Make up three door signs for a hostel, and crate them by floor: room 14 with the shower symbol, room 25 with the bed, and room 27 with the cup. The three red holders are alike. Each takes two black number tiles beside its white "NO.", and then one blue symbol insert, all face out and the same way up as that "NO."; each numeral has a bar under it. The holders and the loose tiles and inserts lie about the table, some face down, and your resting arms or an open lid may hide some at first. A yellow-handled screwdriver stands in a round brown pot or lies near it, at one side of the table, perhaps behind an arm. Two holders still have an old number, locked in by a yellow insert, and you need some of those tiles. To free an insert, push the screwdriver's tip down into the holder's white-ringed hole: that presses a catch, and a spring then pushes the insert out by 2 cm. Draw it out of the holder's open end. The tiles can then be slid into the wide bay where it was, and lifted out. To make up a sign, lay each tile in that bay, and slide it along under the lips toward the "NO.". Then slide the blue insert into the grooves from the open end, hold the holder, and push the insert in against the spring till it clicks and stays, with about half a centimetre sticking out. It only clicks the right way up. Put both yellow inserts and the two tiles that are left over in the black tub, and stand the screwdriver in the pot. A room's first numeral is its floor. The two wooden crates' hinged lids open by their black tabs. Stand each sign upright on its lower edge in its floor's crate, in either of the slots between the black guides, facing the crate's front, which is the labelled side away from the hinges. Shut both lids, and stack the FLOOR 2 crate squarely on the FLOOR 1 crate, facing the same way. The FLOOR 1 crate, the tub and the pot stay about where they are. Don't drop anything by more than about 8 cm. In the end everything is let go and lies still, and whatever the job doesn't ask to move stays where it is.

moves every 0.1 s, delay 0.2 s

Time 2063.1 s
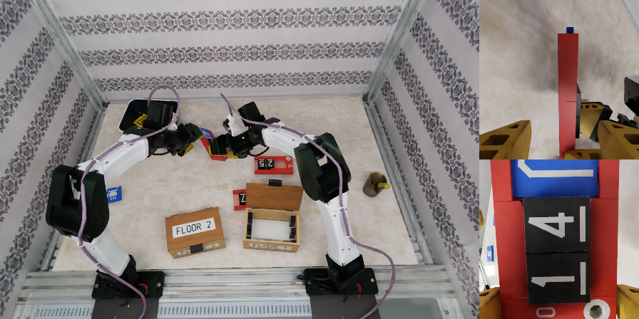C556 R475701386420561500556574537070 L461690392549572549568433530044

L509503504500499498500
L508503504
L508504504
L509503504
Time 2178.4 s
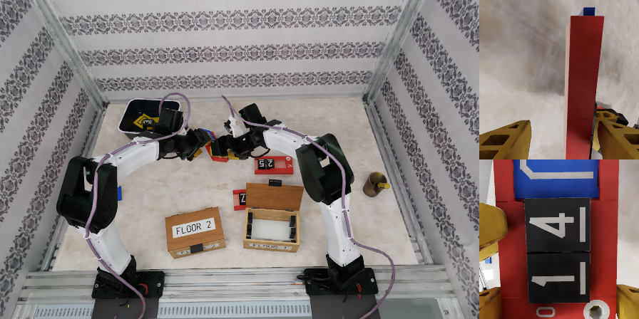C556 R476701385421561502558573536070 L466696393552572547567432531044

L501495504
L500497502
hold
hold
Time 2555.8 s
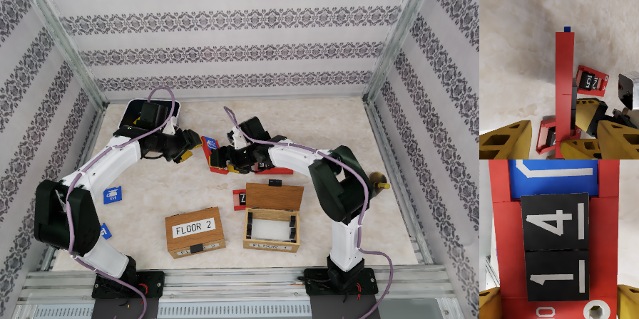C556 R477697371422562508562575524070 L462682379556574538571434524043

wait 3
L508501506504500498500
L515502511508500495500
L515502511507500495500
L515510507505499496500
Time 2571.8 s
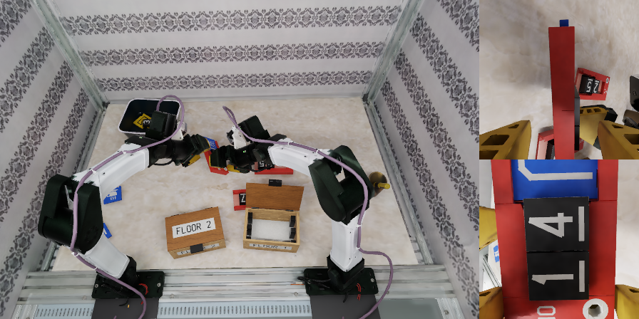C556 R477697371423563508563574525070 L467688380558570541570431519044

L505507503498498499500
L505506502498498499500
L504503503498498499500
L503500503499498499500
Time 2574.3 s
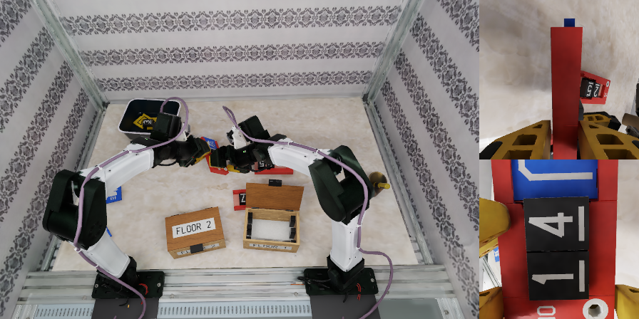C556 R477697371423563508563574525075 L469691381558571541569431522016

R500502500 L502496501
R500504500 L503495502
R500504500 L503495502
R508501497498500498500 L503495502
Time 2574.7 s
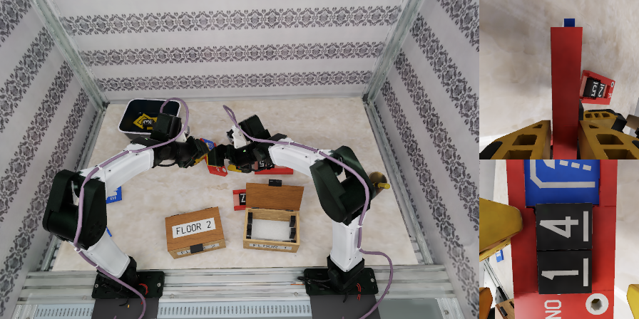C556 R477695371422562508562574526090 L468692381557572540570432523016

R517498495497499497500 L502495502
R525491494498499497500 L502495502
R529485493 L502496502
R528484492 L502496502
R522490490497499498500 L502496502
R518497489499500498500 L502496502
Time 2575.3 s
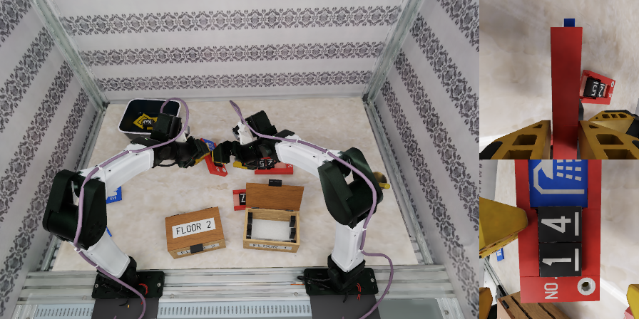C556 R484689372423562511563573527090 L468692381557572540570432523016

R515501489501501498500 L502496502
R513505490 L502496502
R507508493 L502496502
R501511497 L502497501
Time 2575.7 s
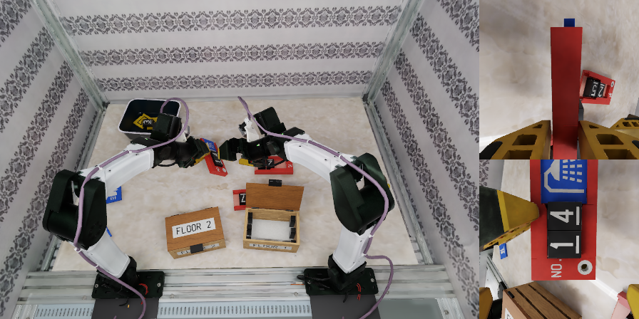C556 R488686370422562512562573528090 L468692381557572540570432523016

R499515497498500497500 L502497501
R497515497498500497500 L501498501
R496517498498500497500 L501498500
R495517498498500497500
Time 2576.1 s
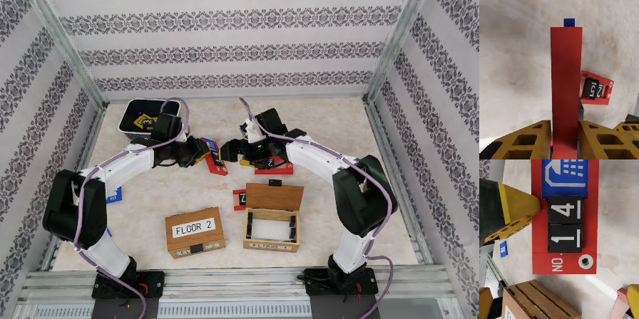C556 R488686370422562512562573529090 L469692381557571541569432522016

R496517498497500497500
R498518498497501497500
R499518499497501497500
R499518499497501497500
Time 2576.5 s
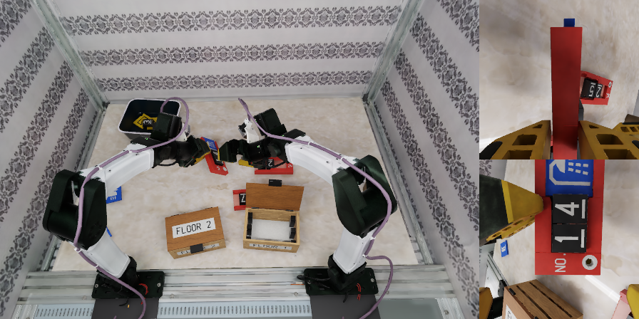C556 R487686370422561512562573530090 L469691381558571541569431522016

R499519498496501497500
R500519498496501497500
R500518498496501497500
R501513499497501497500
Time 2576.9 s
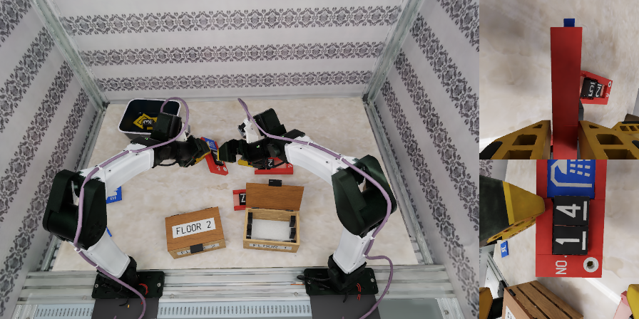C556 R486687370422561512562573530090 L469691381558571540569431522016

R501505500
hold
hold
hold
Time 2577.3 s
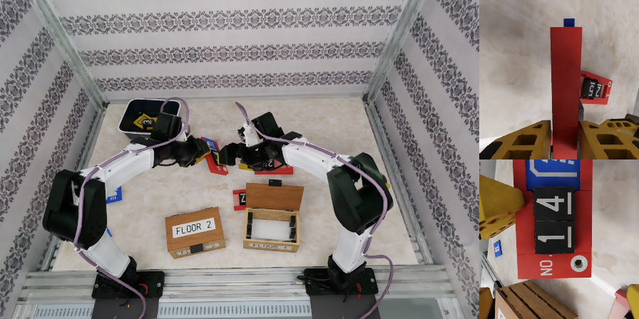C556 R487690369424564511564572527090 L469691381558571541569431522016

R493501502499500502500
R486503504497499504500
R481507505497499504500
R480505505498498504500
R480498506500498505500
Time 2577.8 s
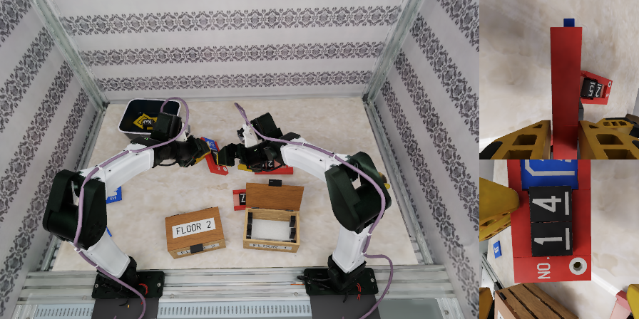C556 R485694369424565509565572524090 L469691381558571541569431522016

R481491508502498505500
R484487509503498506500
R486489507502498505500
R487493504502498504500
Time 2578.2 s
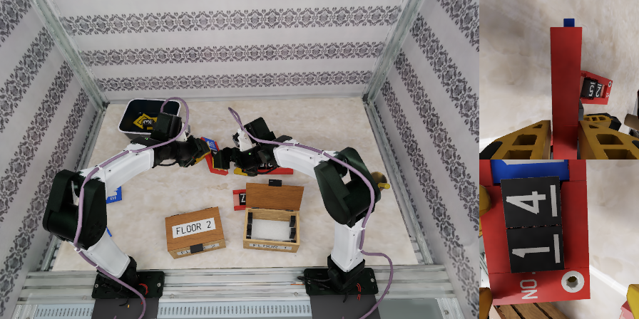C556 R482697369424565507564573523090 L469691381558571541569431522016

R487494503501498504500
R487495504502498503500
R488493505502498503500
R490491506502499503500
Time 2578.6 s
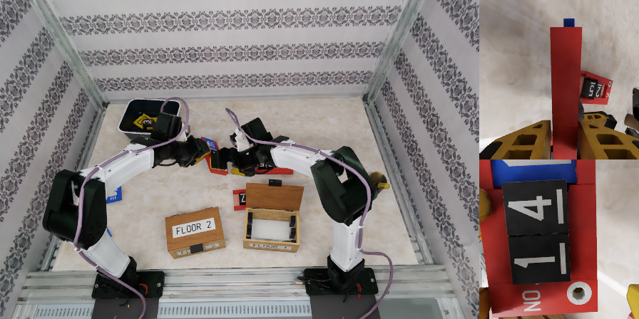C556 R480699369424564506564573523090 L469691381558571541569431522016

R492489506503499503500
R493489506503499504500
R493489506503499504500
R494489506503499503500
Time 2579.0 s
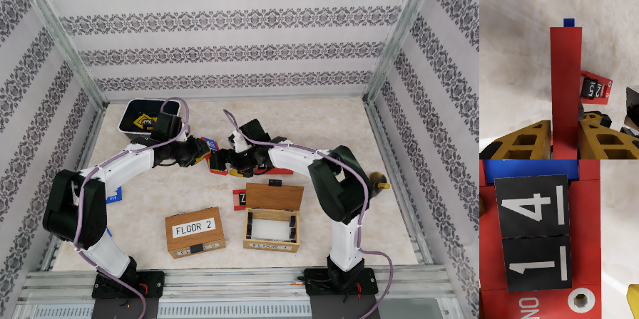C556 R479699369424564506564574523090 L469691381558571540569431522016

R495490505502499503500
R496493503
R498497500
hold
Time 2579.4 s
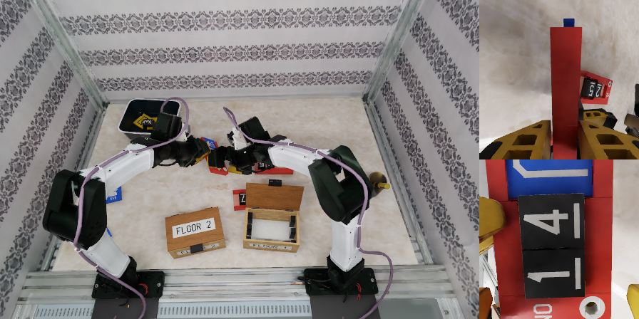C556 R477697371422562508562574525090 L469691381558571540569431522016

hold
hold
hold
hold
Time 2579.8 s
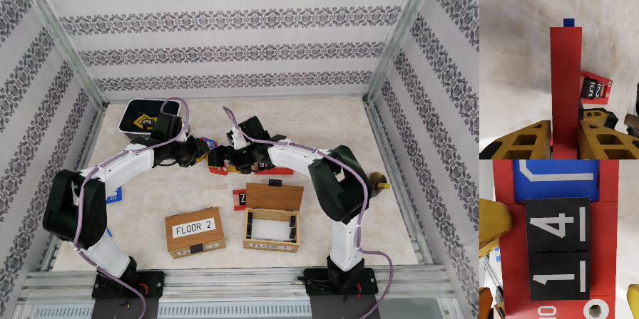C556 R477697371422562507561575525090 L469691381558571540569431522016

hold
hold
R500500500500500500469
R500501500500500500469
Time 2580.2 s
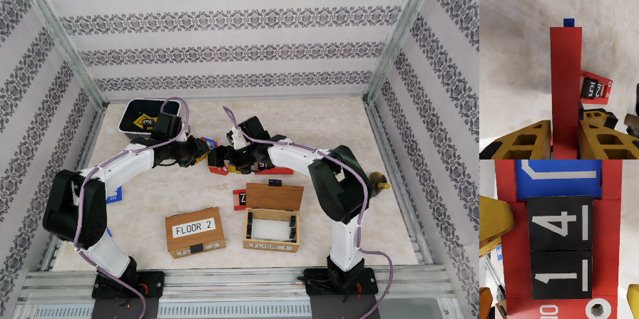C556 R477697371422562507561575525090 L469691381558571540569431522016

R500501500500500500484
R500499500500500500490
R500500500500500500490
R500500500500500500490
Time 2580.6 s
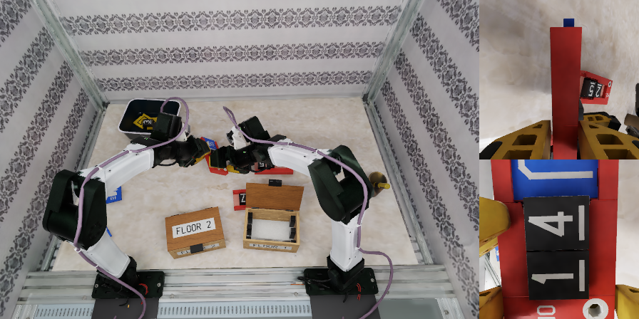C556 R477697371422562507562575525070 L469691381558571541569431522016

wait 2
L500500500500500499522
L500500500500500499522
L499501500500500500515
R500497500 L497504499
R500496500 L496506499
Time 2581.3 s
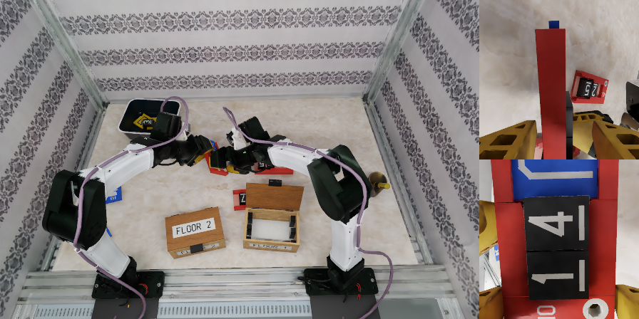C556 R477698371422563506562575524070 L470690382559569541568430520036

R500496500 L497506499
R500496500 L490503491496500502500
R500496500 L483501484493500503500
R508490501 L475492477492501504500
R515486501501501501490 L471486475493501504500
R519483501 L472485477494501504500
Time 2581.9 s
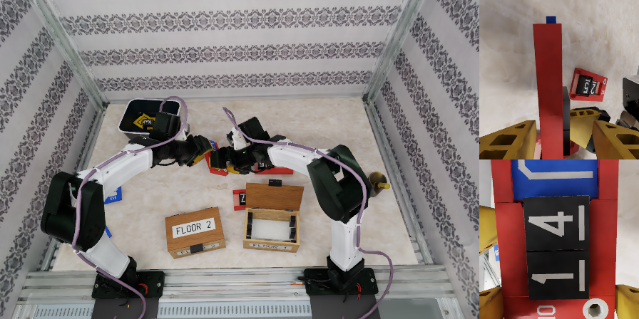C556 R477698371422563506562575524070 L468689380559570540568430521036

R510486503 L479488487495501504508
R502489503504501501490 L486493495495502504508
R494493501504500502490 L490497500496501504500
R492495502504500502490 L491501501496501504500
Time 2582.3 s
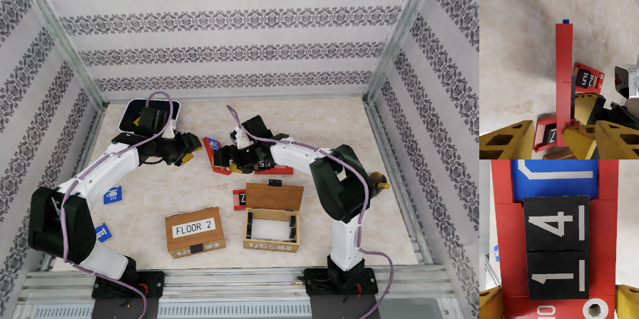C556 R480698372423563506563575522070 L462680377558571540569431523042

R492495503504500502490 L492508499494501504500
R494495504504501501490 L495515499494501504500
R496496505504501501490 L498520500494501503500
R497496506504501501490 L500524500494501503500
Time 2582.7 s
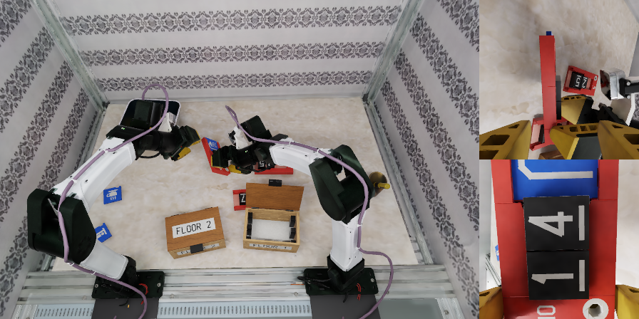C556 R478697371422563506562575522070 L461675378558570542569431521044

R497496506504501501490 L502525501494501503500
R497496506504501501490 L503524502495501503500
R498496506504501501490 L502523503496501503500
R499498505503501500490 L502520502497501502500
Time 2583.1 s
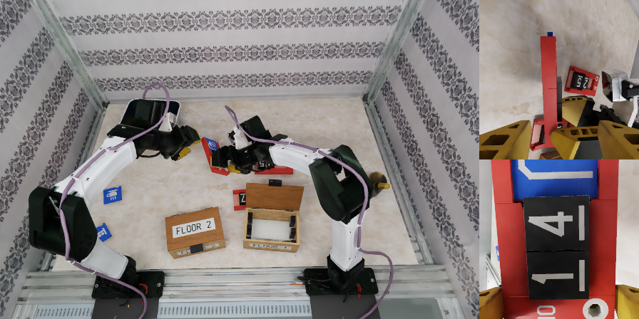C556 R478697371422562506562575523070 L461677378557571540569432523044

R500499504 L502518501497501502500
R500500502 L501518500497501502500
L501519499496501503500
L500519499496501503500
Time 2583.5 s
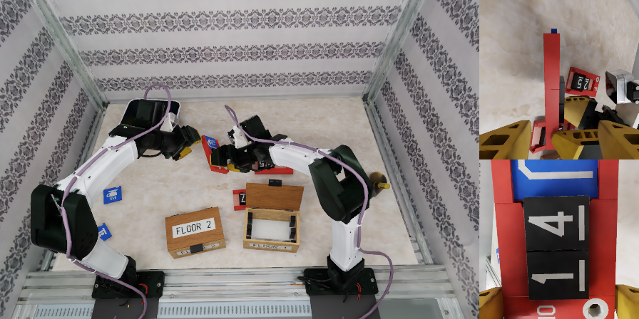C556 R478696372422562508562575524070 L462677379557571541569431522044

L500518499496500503500
L498513499497500502500
L498509498
L498506498
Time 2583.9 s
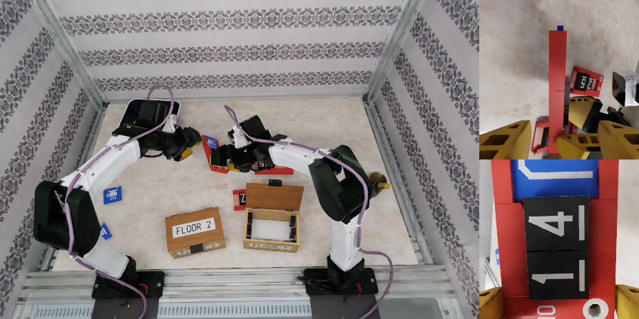C556 R478697372422562509562575524070 L462680379557573538570433524044

L498505499
L498503500
L498502500
L498502500
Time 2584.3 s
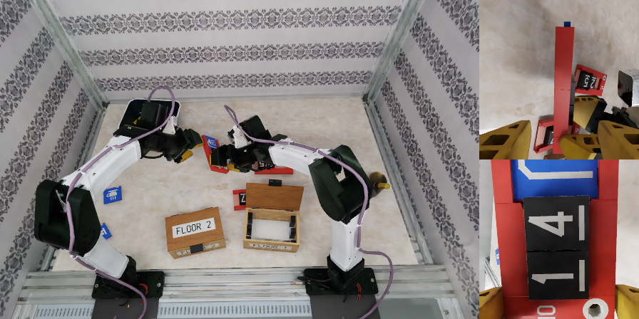C556 R478697372422562509562575524070 L462681379557573537570433524044

hold
hold
hold
L506502507504500498500
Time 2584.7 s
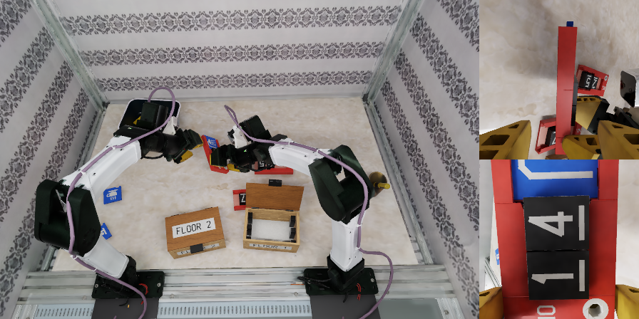C556 R478697372422562509562575524070 L462682379556574538571434524044

L512503513507500496500
L516509513506501496500
L517509510505501497500
L514508508503500497500
L511505506502499497500
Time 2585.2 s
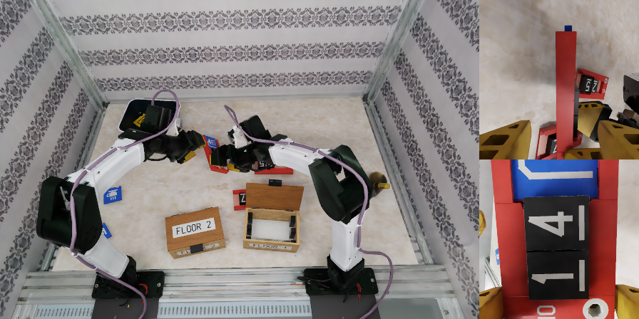C556 R478696372422562509562575525070 L465686381558571539571432520044

L508502506501498497500
L507502504
L506503503499498498500
L507505502
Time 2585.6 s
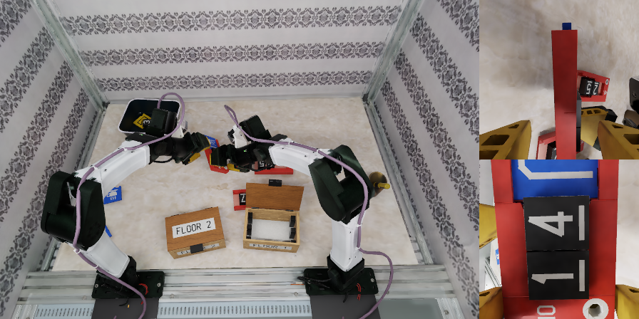C556 R478696372422562509562575525070 L467688382559570540570431518044

L507506502498499499500
L506506501
L505503501
L503500501
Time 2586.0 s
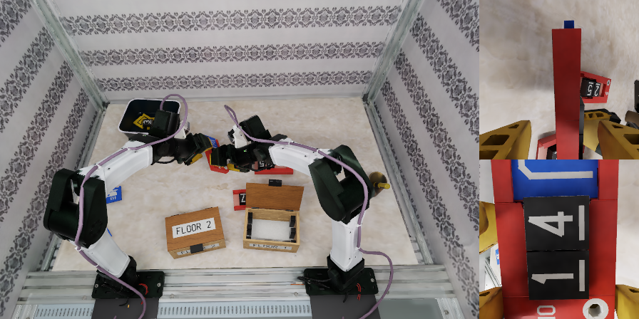C556 R478696372422562509562575525070 L468690382559571540570431518044

L503499501
L503499501
L502499500
L502499500
